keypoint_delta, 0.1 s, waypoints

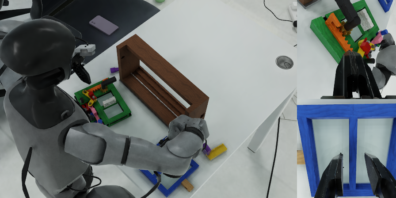R 55 1036 445, -19 97 -18, -69 -1 72, 31. L -201 995 722, 57 63 -52, -16 -54 -82, 0. Camera 1054, 0 84 55, 100 0 0

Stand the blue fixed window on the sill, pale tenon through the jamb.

R500500499481502526524502480 L499501501501498499502498499
